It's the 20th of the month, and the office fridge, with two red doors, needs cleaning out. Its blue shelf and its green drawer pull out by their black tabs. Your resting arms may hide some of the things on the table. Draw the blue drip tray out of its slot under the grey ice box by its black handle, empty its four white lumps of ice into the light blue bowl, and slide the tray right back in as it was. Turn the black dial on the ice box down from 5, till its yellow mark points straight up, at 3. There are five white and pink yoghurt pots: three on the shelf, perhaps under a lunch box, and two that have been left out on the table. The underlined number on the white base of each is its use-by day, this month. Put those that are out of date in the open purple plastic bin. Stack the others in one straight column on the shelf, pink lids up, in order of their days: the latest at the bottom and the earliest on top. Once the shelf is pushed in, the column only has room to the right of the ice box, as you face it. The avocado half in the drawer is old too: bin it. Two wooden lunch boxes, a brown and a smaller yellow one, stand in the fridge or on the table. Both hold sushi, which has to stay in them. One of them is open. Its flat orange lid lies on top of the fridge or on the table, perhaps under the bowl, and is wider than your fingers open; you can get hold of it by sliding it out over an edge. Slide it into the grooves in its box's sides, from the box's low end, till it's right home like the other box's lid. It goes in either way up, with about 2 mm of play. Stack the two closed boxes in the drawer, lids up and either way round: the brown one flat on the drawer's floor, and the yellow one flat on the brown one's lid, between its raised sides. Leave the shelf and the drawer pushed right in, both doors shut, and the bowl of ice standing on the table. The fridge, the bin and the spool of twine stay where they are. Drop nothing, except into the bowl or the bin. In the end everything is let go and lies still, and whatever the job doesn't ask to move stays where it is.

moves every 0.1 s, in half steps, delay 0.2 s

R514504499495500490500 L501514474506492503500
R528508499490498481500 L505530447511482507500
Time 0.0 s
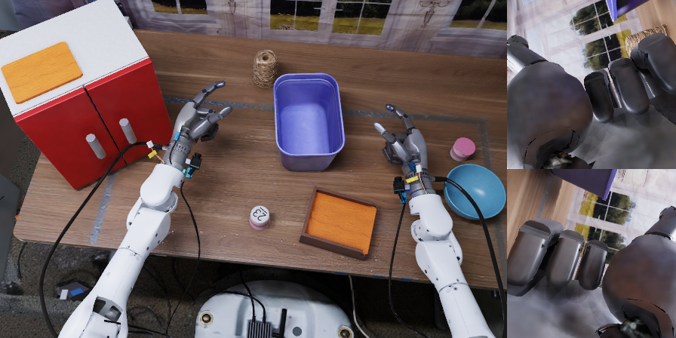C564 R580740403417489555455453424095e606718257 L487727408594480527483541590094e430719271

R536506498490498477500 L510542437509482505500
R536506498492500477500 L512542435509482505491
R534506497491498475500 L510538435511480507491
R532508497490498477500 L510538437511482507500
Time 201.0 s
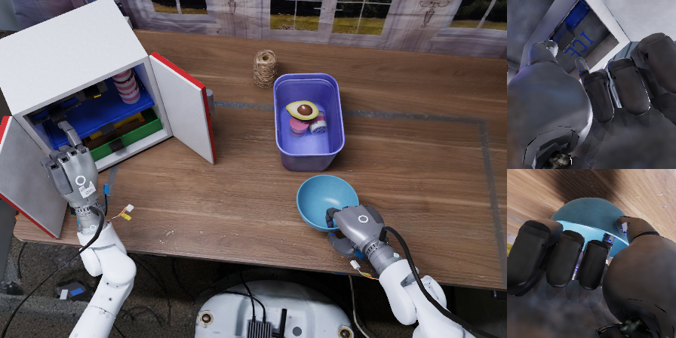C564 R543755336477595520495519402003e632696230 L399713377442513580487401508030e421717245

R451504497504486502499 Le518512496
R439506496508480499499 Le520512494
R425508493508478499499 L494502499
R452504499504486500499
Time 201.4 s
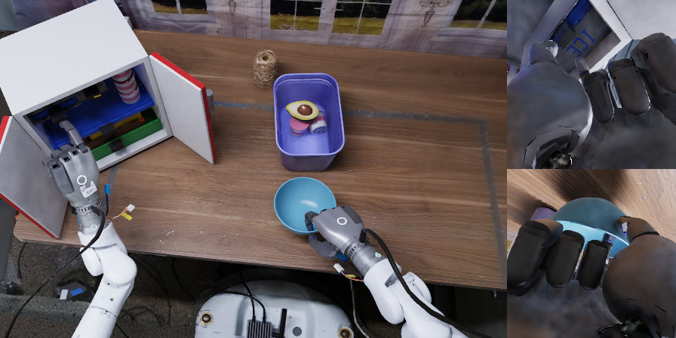C564 R531756335474594520507523403003e629701233 L400713378442514581487401507030e422718244

R450504505504486502499
R439504512506482499499
R431504511506480501499 Le518510494
R436498526506480501499 Le520512494
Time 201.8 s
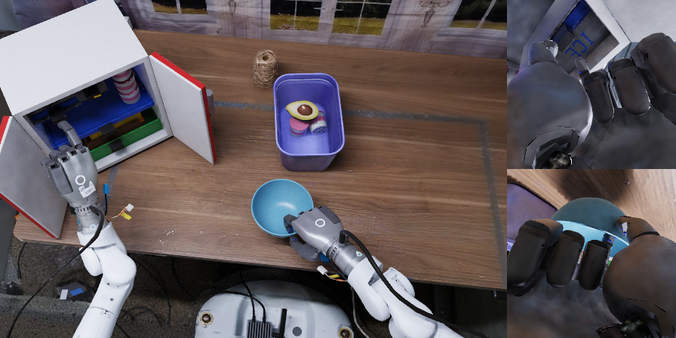C564 R520758334472594520519526405003e625706238 L400713377442513581487401507030e423718244

R440498540506480501499 L496502498
R446494545506484501499
R453494553504486502499
R456494559502488502499
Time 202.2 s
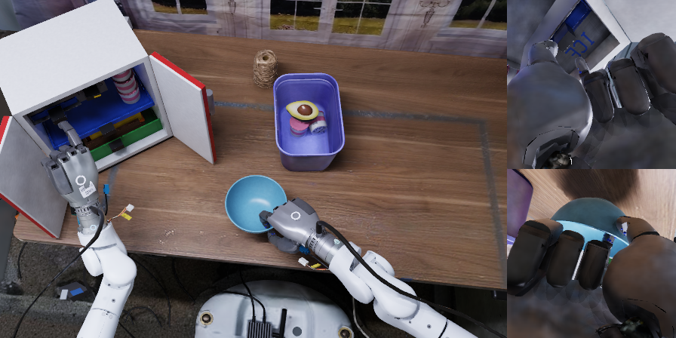C564 R508758340468593520531530410003e619711247 L400713377442514581487401507030e425719243

R464492560502490500499
R472492547502492500499 Le516508496
R483508532502494500499 Le516508496
R488522519 L496500500
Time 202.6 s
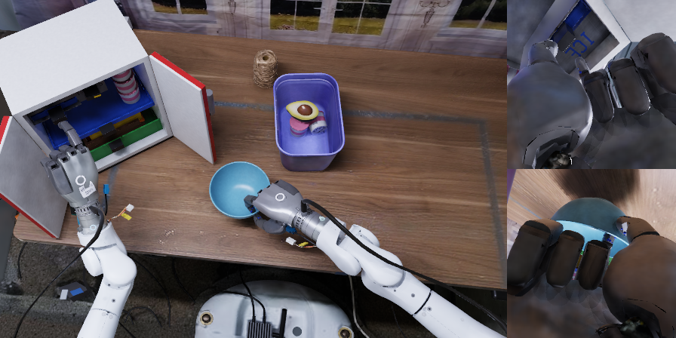C564 R501757349466593518538530413003e613714257 L400713378443513581488401508030e425720243

R491526511500498502499
R491518507
R495514507
R493512507502498500499
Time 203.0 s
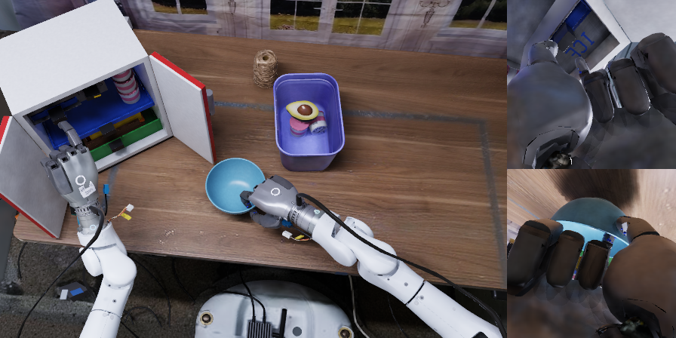C564 R499762352466592517539531413003e610714260 L399713377442514580487401508030e427721243

R493512507 Le514508497
R494506505 Le516508496
R496506502
R496506502
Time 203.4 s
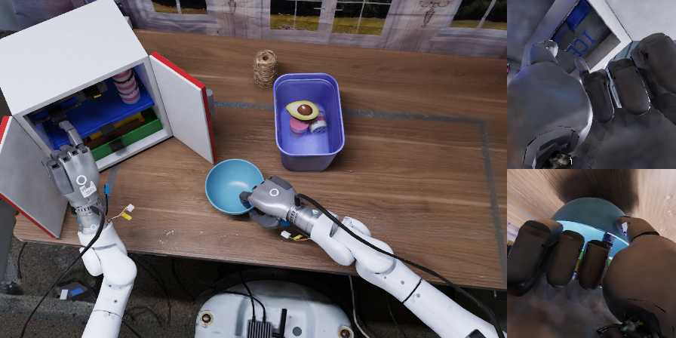C564 R499764353466592517540531414003e609715261 L400713377442514581487401508030e428721242

R496504500500498500520
R496498500500498500520
R496496502500500502511
R496498500
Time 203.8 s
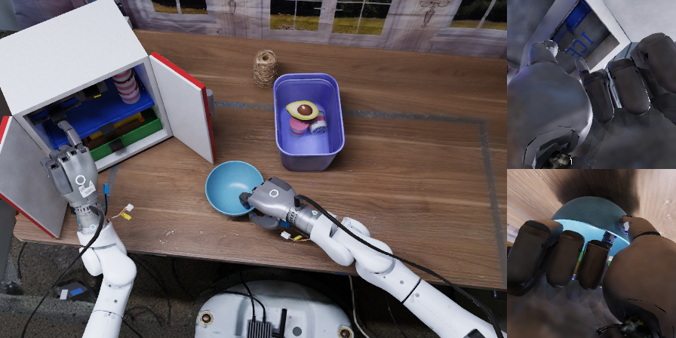C564 R499765353466592517540531414017e609715261 L399713378442513581487401508030e428721242

hold
hold
hold
hold
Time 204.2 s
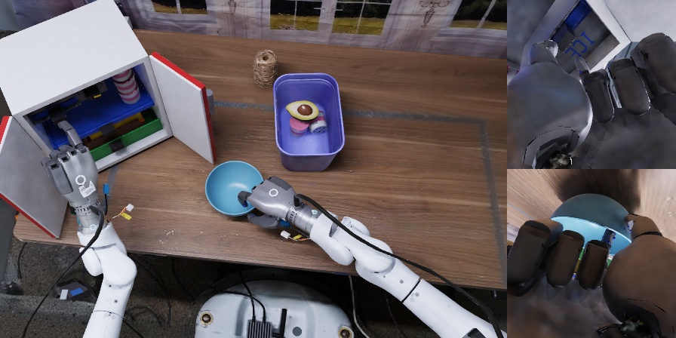C564 R498765353465592517540531414018e610714261 L400713378442514581487401508030e428722244

R506478497 L484500526
R512456495 L471500551
R514452497 L469494551
R532456497502504500508 L479496532
R550456495500508498508 L488498519
R538470498500508498500 L493498511
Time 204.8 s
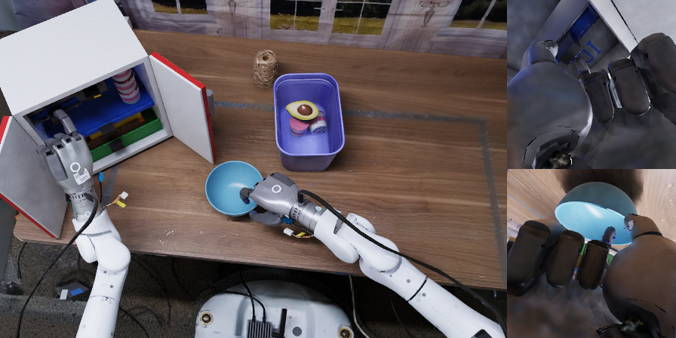C564 R501757352465592517539531413021e613713260 L395713386442514581487401508030e428721250

R542478500502510500515 L498498504500500500469
R560484496500514500515 L500500500500500500469e512506499
R570484499500516498507 L500502500500500500491e514506499
R568480499500516500515 L498502498500500498491
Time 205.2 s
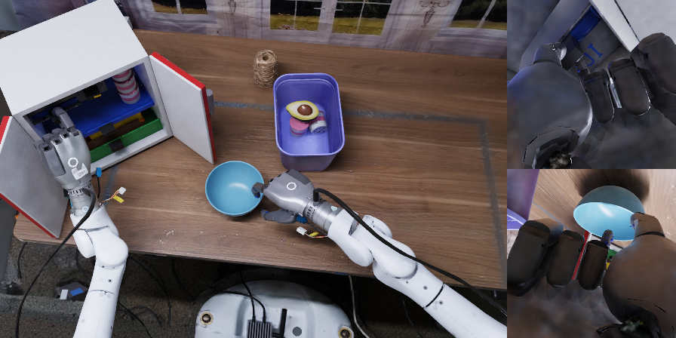C564 R511752352467592520532531410037e619709255 L394713387442513581488401508012e428721252

R568480499500516500515 L498502500500500498491
R568482499502516500507
R568482497502516500515
R570482497500516498515
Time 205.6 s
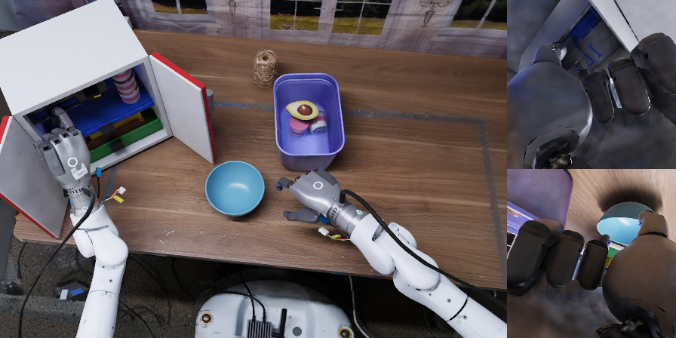C564 R525748353469592524521531407051e625704248 L394713387442514581487401507012e429722252

R566482498500516498507
R566480500500516500515 L505502491
R568482497500516500515 L509500485
R568482499502516498507 L510500481
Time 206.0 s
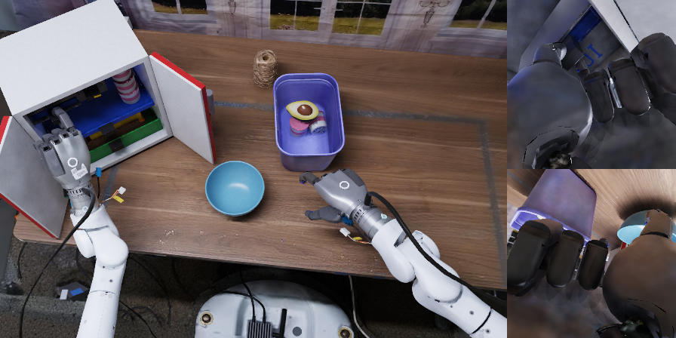C564 R538744353472592527510531405072e631698241 L394713387442514581487401507012e430722251

R566482498500516498515 L514500477e514508475
R568482497500516498515 L519500470e517508468
R566480500502516498507 L517500468
R538490496500508498500e504490476 L522500460
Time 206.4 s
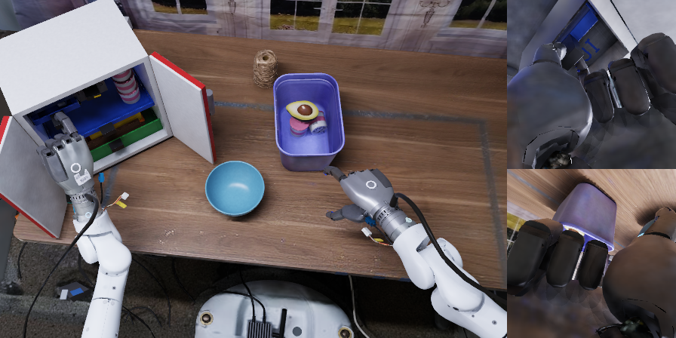C564 R553740354476592531498531405091e635691236 L397713383442514581487401507012e431723247

R510498495e494510480 L529500449
L533500445
L535500444
L531498449
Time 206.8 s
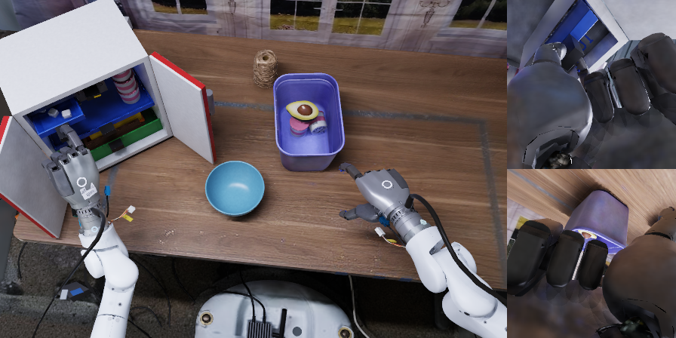C564 R557739353478592531495531405091e637688233 L402713374442514580487401507012e433723238

L528498457
Re493514491 L523498466
Re491516489 L514498481
L510498483
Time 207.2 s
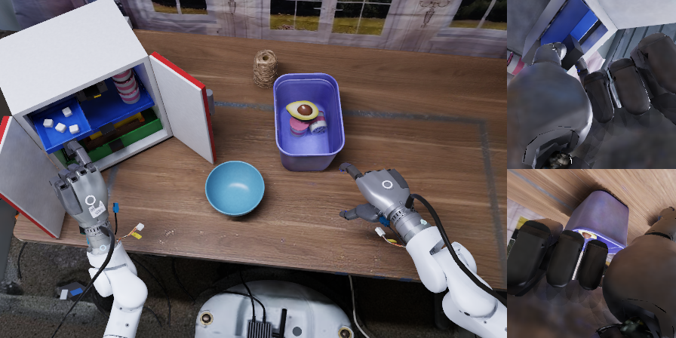C564 R557739353478592531496531405091e636689233 L407713365442514580487401508012e435722230

L510498481
L512496481
L511494485
L509492487
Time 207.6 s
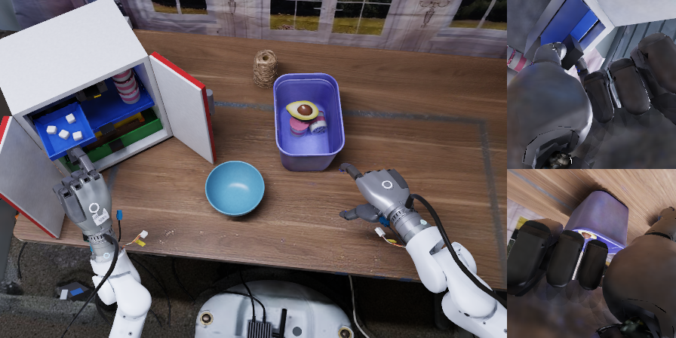C564 R557739353478592531495531405091e636690232 L409714362442515580486401508012e436722227

L509492485
L511492485
L509492489
Re495508494 L505492493
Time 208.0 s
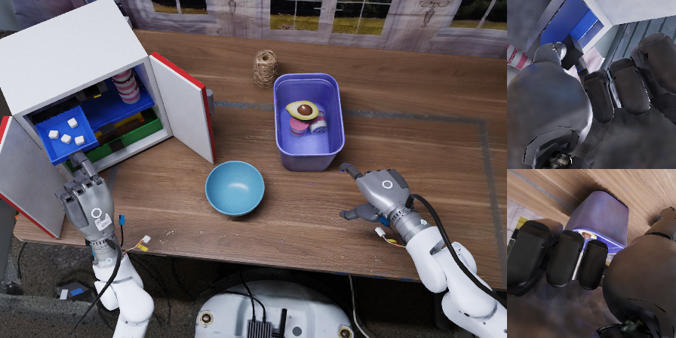C564 R557739353478592531495531405091e635691231 L411714359442515580486401508012e436721224

Re495508494 L502492498
L502490498
L502492498
L502492498
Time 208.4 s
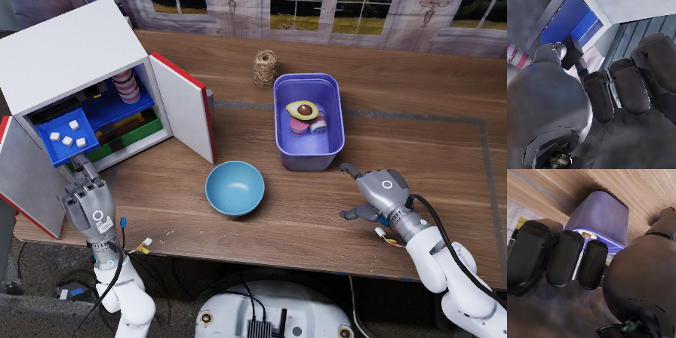C564 R557739353478592531495531405091e635691231 L411714359442515580486401508012e436721224

L500494500
L500496500
hold
hold
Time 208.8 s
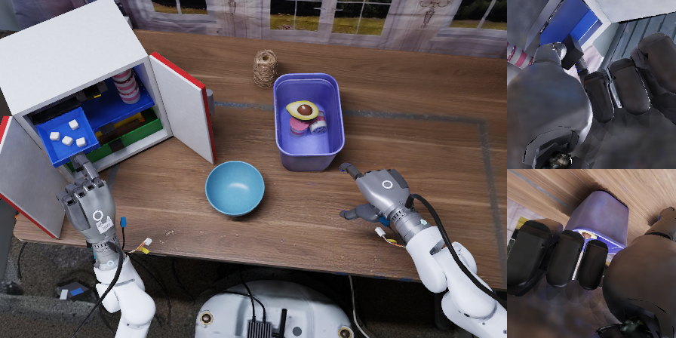C564 R557739353478592531495531405091e635691231 L411713358442514581486401508012e437721222

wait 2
L520502478
L538504454500504500491
L543512452498506498491
L551518465496510498491
L562522474494516499491
L564526480494518499491
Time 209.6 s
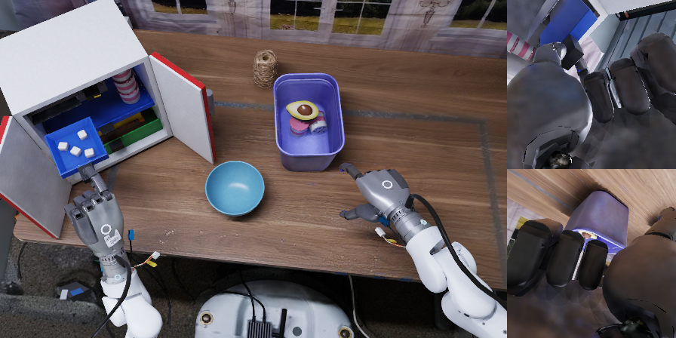C564 R557739353478592531495531405091e635691231 L419714350445514582487401508012e438719216

L565528482494518499491
L568528481494518499491
L567528481496518498491
L567528481496520498491
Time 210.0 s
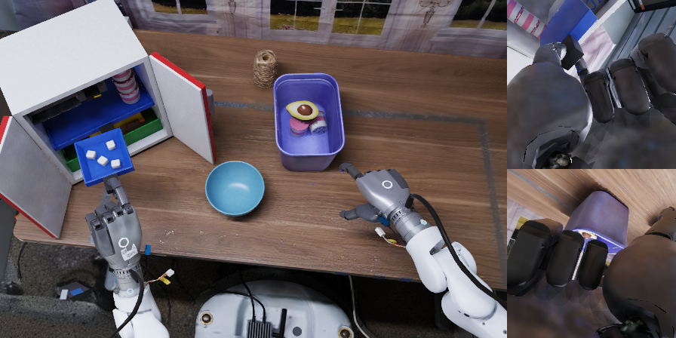C564 R557739353478592531495531405091e635691231 L432719346456517588488402513012e438717211

L567530481494520499491
L565530482492518499491
L567530481494518499491
L568528481494520499491
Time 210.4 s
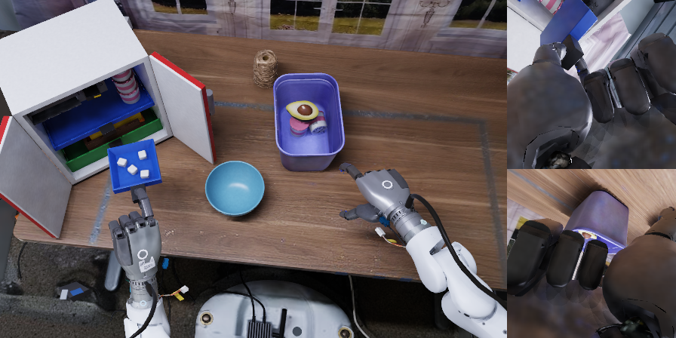C564 R557739353478592531495531405091e635691231 L445723343468520592489402518012e437715208

L567530483494520499491
L567530481494518499491
L568530481494518499491
L566530479494520497491
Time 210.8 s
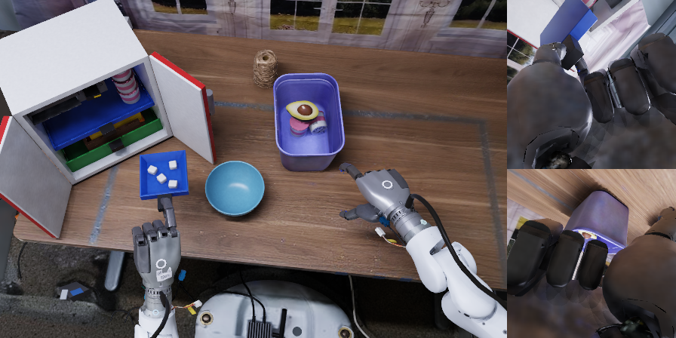C564 R557739353478592531495531405091e635691231 L458728340480523595491403522012e437713206

L567530481494520499491
L567530481494518499491
L561526482494518499491
L539516488496512498491e487500509
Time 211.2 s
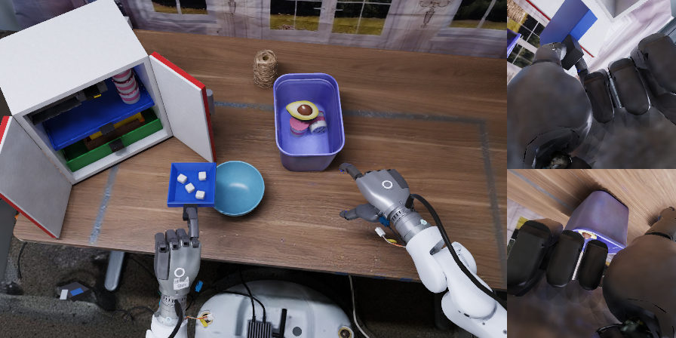C564 R557739353478592531495531405091e635691231 L471733336493527596494404526012e436713206

L531514491498508498491e487502511
L533514493498508498491
L533514493498510500491
L527512493498508500491
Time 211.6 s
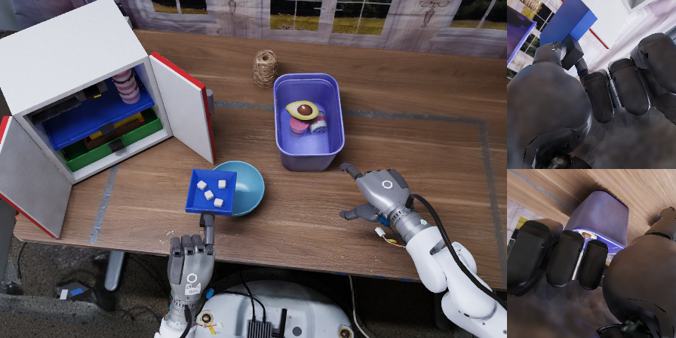C564 R557739353478592531495531405091e635691231 L479736334500529596495404529012e434713207

L522512494498506500491
L520510494498506498491
L516508496
L516508496498504500491
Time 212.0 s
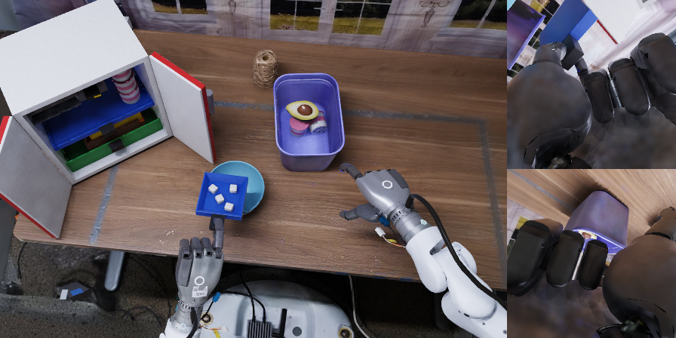C564 R557739353478592531495531405091e635691231 L483737332504529596496405529012e434713208

L516508496498504500491
L514508497498504498491
L510506499
L504504500e491500507
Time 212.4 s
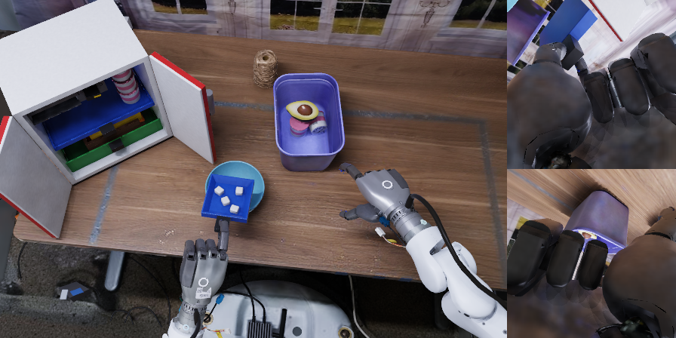C564 R557739353478592531495531405091e635691231 L486738332506530595497405530012e434714209

L502504500e491500507
hold
hold
hold
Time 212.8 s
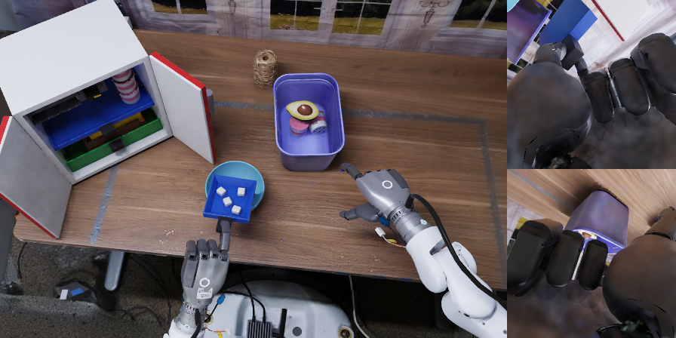C564 R557739353478592531495531405091e635691231 L486738332507530595496405530012e432713209

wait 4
L499504506484500504491
L499508512468500505491
L501500512466502503491
L501498512466502503491
L502492516466500505491
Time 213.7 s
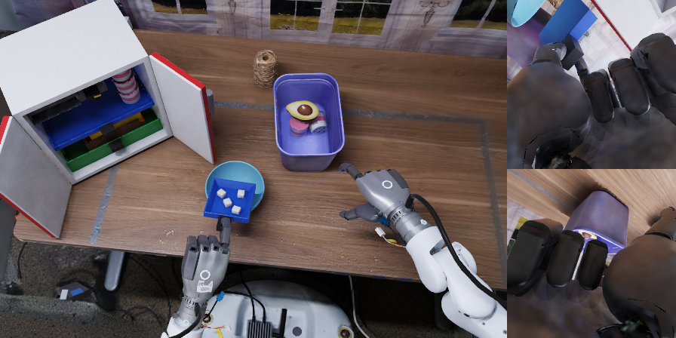C564 R557739353478592531495531405091e635691231 L486741334506548588499412548012e428710208

L502486518466500505491
L504476522466500503491
L505470526466500503491
L505466530468502505491
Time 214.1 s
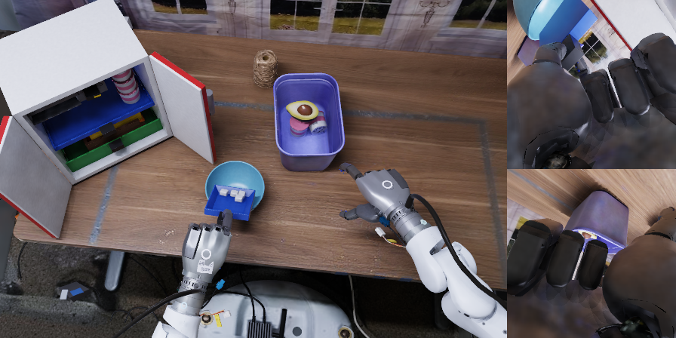C564 R557739353478592531495531405091e635691231 L486742338503570571502429570012e420705209

L505462534468502505491
L506460540468500505491
L508458543470500505491
L507458548470500505491
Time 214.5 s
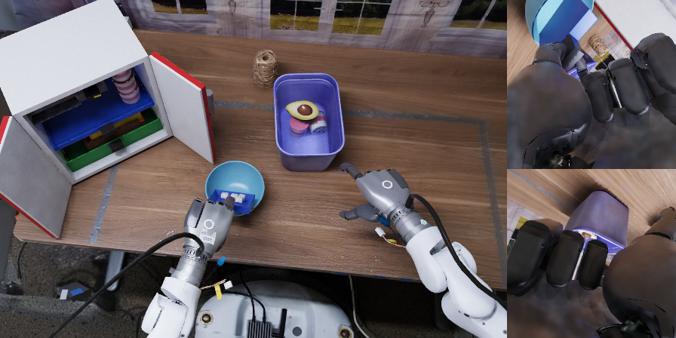C564 R557739353478592531495531405091e635691231 L487739343501587549504451587012e415706219

L507460552470500505491
L505464552474500505491
L504468546478500502491e507518612
L504478538482500502491
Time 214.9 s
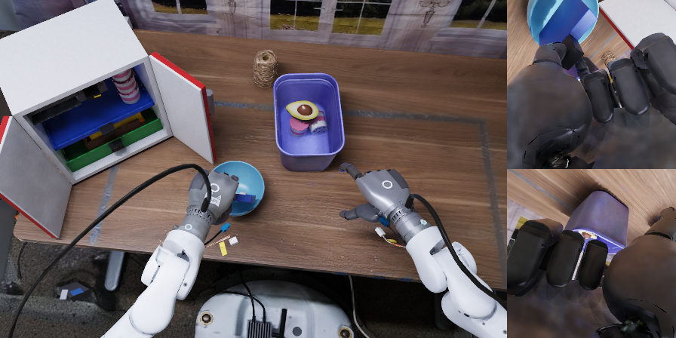C564 R557739353478592531495531405091e635691231 L488734351497597526505474596012e415712237

L502486524492500503491
L502490520492500503491
L503496514488500501491
L502492520490500501491
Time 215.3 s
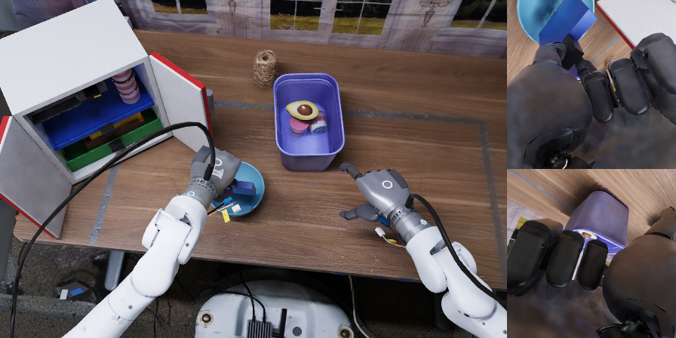C564 R557739353478592531495531405091e635691231 L489732356496599515506485599012e417714252

L502494518490500501491
L502494518490500501491
L504494518490500503491
L501496512494500503491e494486537
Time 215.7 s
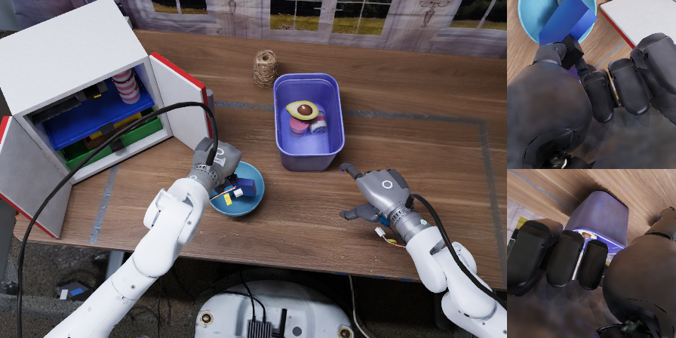C564 R557739353478592531495531405091e635691231 L489731359495600507506493600012e418714261

L503496506e488486517
hold
hold
hold
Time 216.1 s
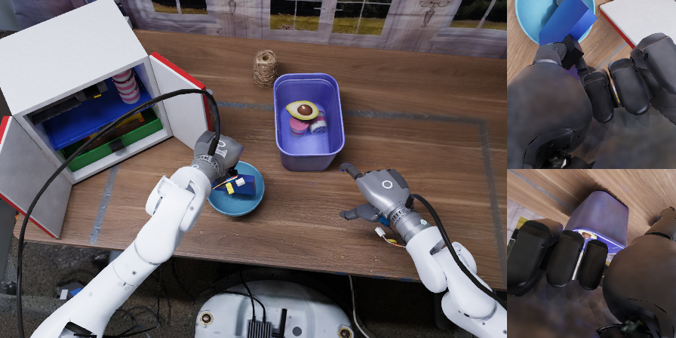C564 R557739353478592531495531405091e635691231 L490731361494600505506495600012e418713265

hold
L496494480516500496491
L494488462532500495491
L493494444534500495491
L490496443534500495491
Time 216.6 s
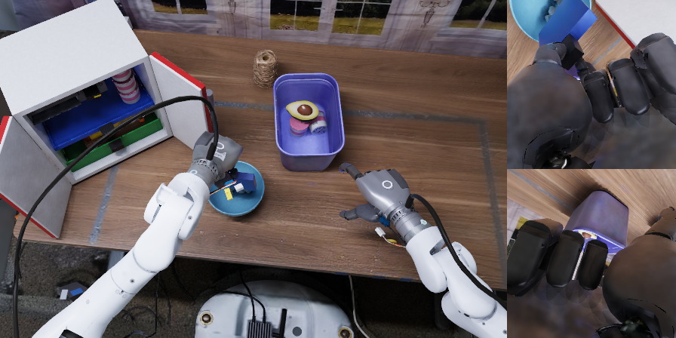C564 R557739353478592531495531405091e635691231 L489728359496598518505482598012e416712256

L477496450532496499491
L467498455530494501491
L453498468530490503491
L438500478528486503491
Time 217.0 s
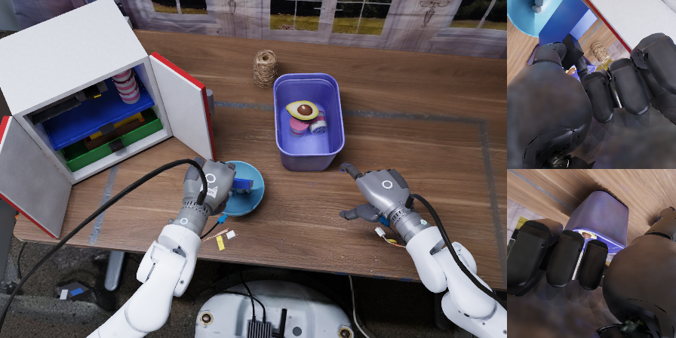C564 R557739353478592531495531405091e635691231 L485725351497590544503457590012e411707232

L429500489527482505491
L425502493527482507491
L449504495517488504491
L447506497515488505491
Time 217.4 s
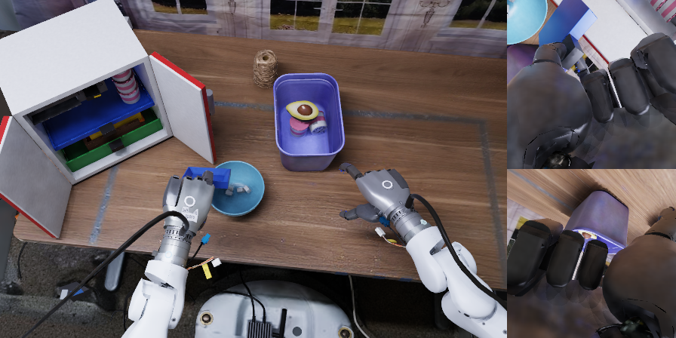C564 R557739353478592531495531405091e635691231 L472722349489577563496437577012e412702217

L436492500525484506491
L448500499519486504491
L449504497517488504491
L438494500525484506491
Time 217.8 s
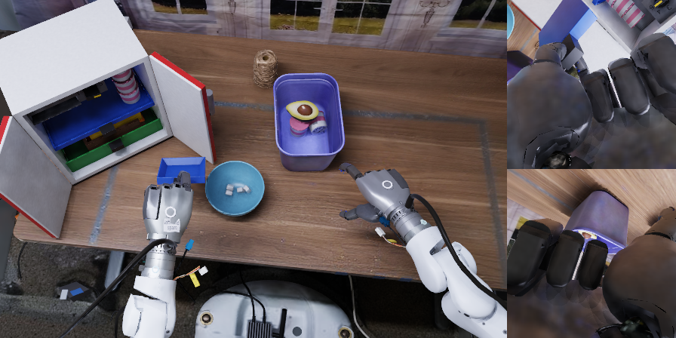C564 R557739353478592531495531405091e635691231 L461721349480568571491427568012e415701211

L448498499519486504491
L450500499519488504491
L438490502525486506491
L450498501517488504491
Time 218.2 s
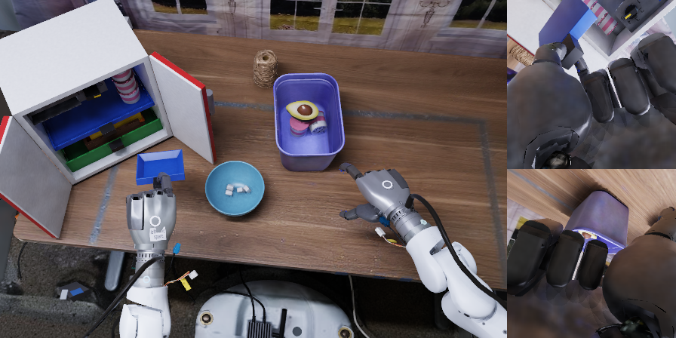C564 R557739353478592531495531405091e635691231 L451719349472555579488417554012e418703208

L448496503519486504491
L436490502527484505491
L450498503519488504491
L450496503519486506491
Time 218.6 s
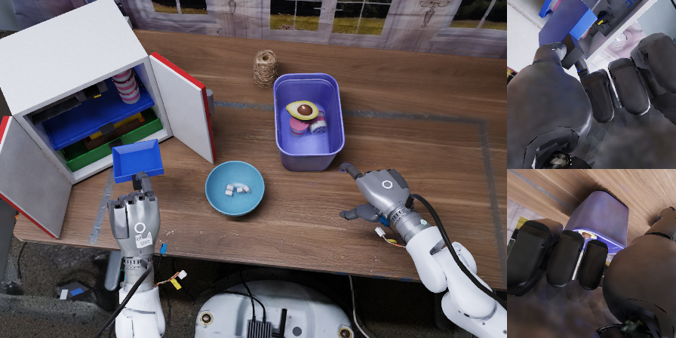C564 R557739353478592531495531405091e635691231 L439717349462540583486409538012e423707209

L436488502527484505491
L448494503519486504491
L448492503519486506491
L438488502527484505491
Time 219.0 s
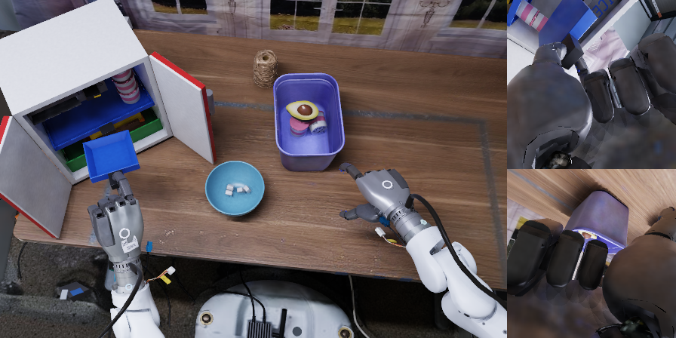C564 R557739353478592531495531405091e635691231 L429716349453528584486404524012e428712212

L446494503519488504491
L459496516513492505491
L462494522512494503491
L462496524510494501491
